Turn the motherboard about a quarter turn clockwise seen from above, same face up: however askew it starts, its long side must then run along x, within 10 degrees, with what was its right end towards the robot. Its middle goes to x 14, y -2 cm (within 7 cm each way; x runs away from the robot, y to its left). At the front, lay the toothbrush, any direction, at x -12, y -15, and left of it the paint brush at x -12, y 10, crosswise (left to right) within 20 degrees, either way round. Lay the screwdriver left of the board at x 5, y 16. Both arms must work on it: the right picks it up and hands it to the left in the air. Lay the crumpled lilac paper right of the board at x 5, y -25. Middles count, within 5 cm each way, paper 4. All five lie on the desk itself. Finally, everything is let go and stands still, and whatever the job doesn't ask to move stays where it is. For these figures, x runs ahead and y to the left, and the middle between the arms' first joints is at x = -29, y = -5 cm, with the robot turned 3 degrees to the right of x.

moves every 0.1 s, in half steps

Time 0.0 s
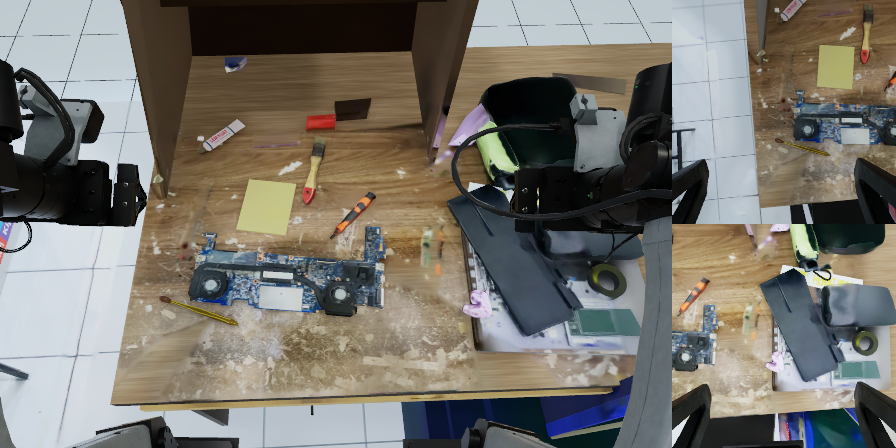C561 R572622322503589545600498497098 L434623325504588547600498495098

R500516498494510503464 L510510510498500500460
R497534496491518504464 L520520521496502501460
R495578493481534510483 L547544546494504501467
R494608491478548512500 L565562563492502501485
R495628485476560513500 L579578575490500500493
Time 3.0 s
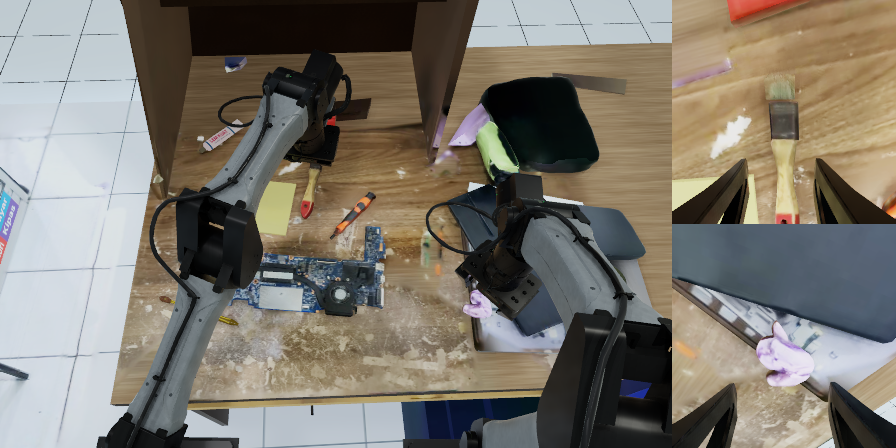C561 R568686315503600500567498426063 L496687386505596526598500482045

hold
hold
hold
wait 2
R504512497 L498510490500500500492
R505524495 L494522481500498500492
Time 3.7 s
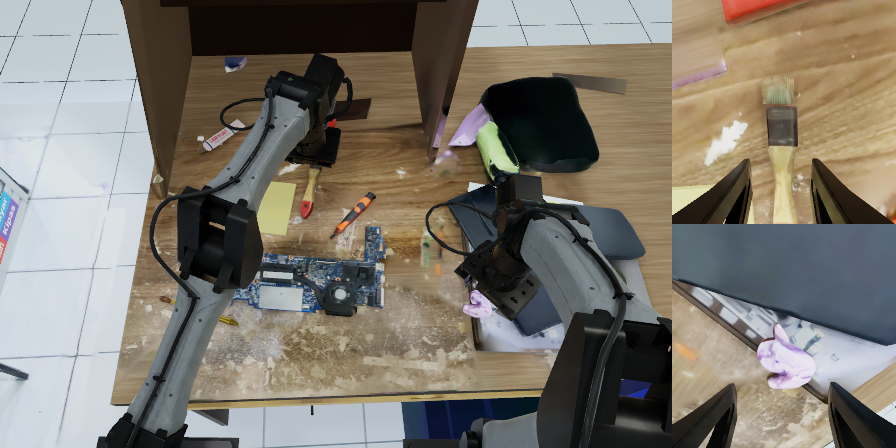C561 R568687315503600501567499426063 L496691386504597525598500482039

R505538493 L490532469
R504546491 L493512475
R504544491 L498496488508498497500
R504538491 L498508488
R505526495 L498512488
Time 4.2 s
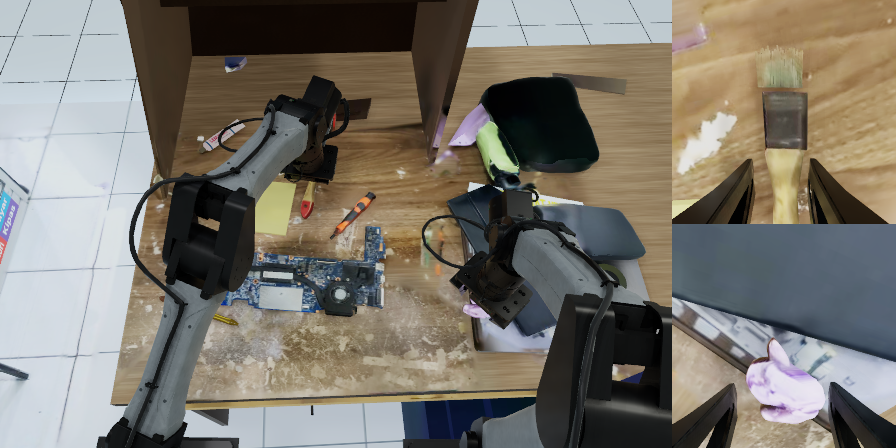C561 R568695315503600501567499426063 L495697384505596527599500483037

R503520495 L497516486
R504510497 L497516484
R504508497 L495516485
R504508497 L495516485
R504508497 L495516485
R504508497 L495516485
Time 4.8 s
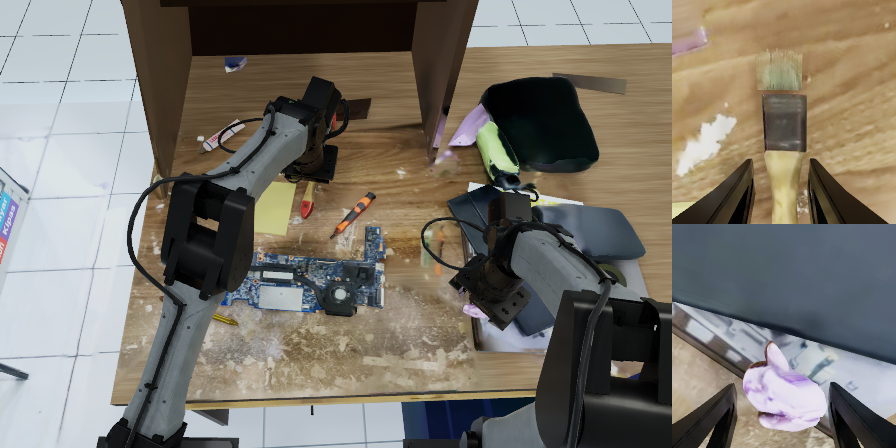C561 R568696315503600501567499426063 L495697384505596528599499484037

R504508497 L495516485
R504508497 L495516485494498503500
R506508497 L495514485492500503500
R506508497 L497514484492500503500
R504500497 L498508488494500501463
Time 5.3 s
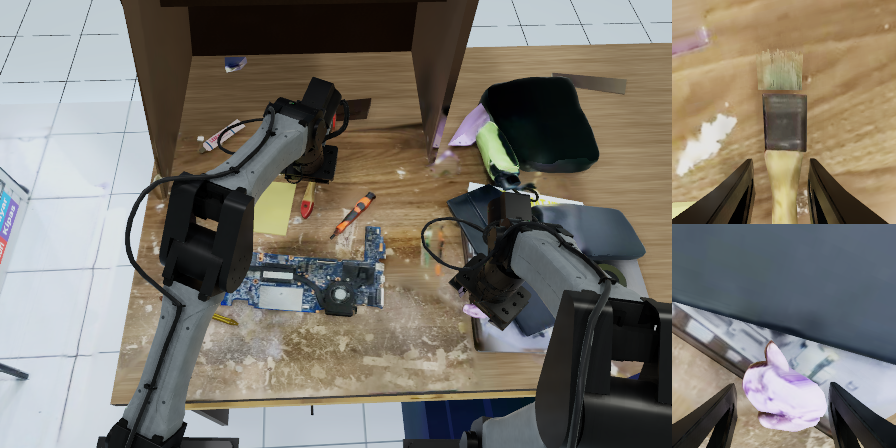C561 R568696315503600501567499426063 L495697384505596528599500484030

R504494497 L498504488494500501463
R504494499500498500460 L496504491496500501479
R504494499500500500460 L498504490496500501479
R504494501500498500460 L498504490496500501479
R504494499500500500477 L496504491
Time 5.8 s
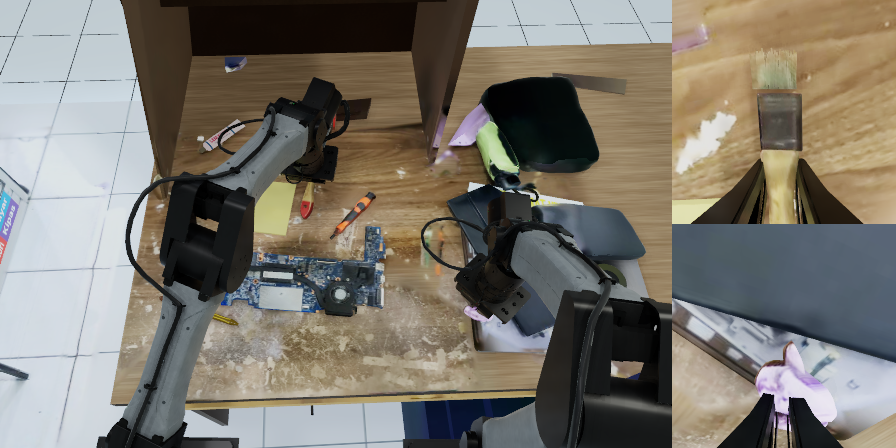C561 R568696314503600501567499426010 L495697383505596528599500484022

R506494501500500500491 L498504490
R506494501500500500491 L496504491
R505494503500500500491 L498504490
R505494503 L500488490
R503494506 L502472489
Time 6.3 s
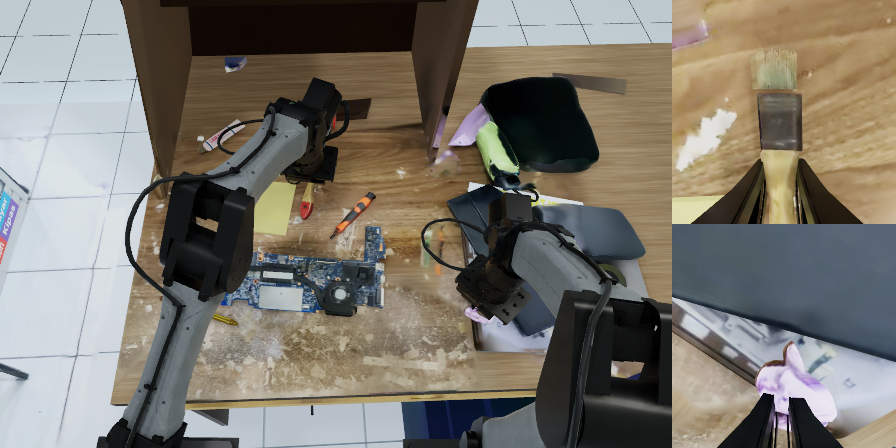C561 R568696314503600500567498426010 L495697382504596527599500484022

R503494508 L497440464
R503494508 L496408446
R501494508 L485408405506514497490
R501496506 L477410386513526494490
R502482512 L472426379515550491490
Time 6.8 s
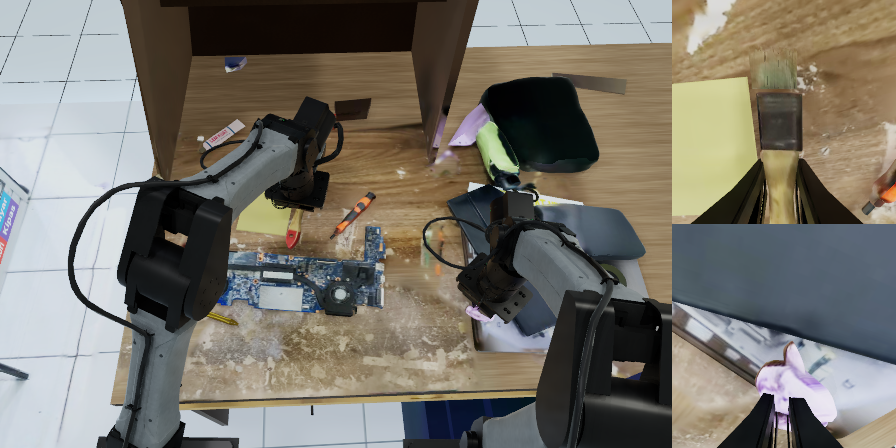C561 R569695314503600500567498426010 L489691361502598520598502478022

R503468518 L474444379512570490490
R495432529 L475460378508584490490
R488408533 L477466378508592490490
R458428561506500499491 L478464382510596490490
R428460584510500498491 L477462384512598488490
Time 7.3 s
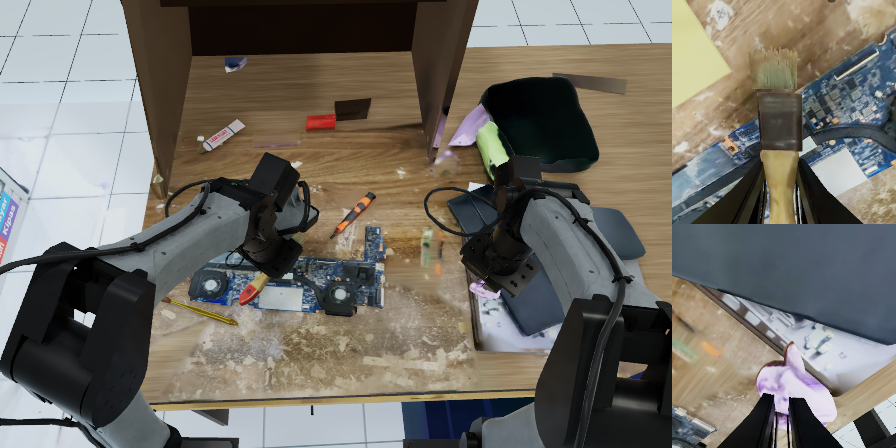C561 R566681322503600502569499427010 L480688329513598513576499435022

R408500588 L467466390512596486490
R407528578496506499491 L459470390512596486490
R423554565496510499491 L453474389510598488490
R437572554498510498491 L453476389512598486490
R463580531498510498491 L461500410514586485490
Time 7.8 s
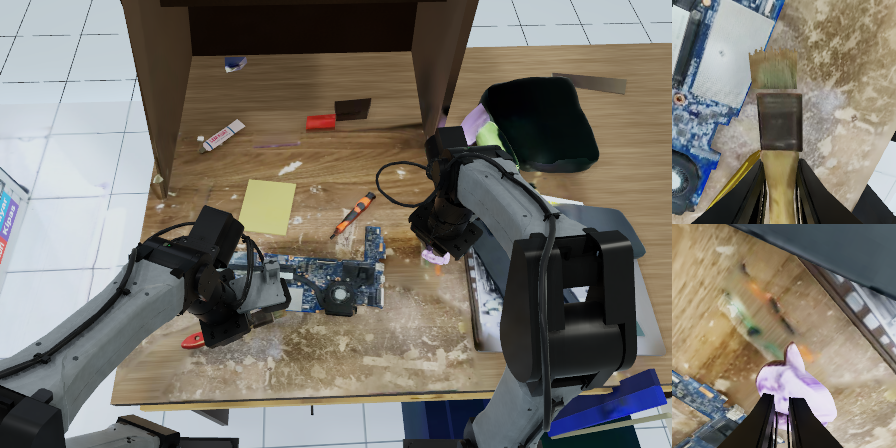C561 R549688338502600502569500428010 L468686302521598501531495405022

R480578512495508497491 L470524428514574485490
R492560499495506497491 L488544459512552488490
R495552485493504497491 L499552486510532488490
R496542478491502498491 L510536510512518488490
R498534476491502498491 L510524510506510491490
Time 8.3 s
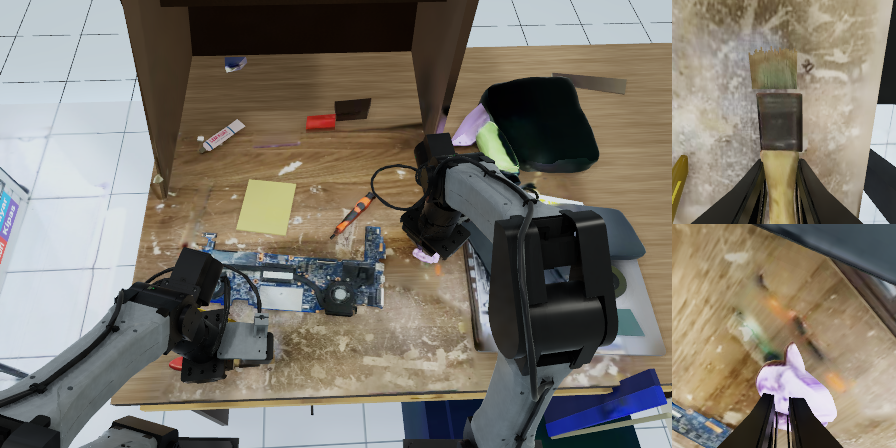C561 R548694341502600504567502426010 L463697292523597498506496400022

R496528476491500498491 L510506512506506491490
R496528476491500498491 L506502511503504493490
R496526476491502498491 L506502509503504493490
R496526476491500498491 L506502509503504493490
R497522482493500497491 L506500511505504493490
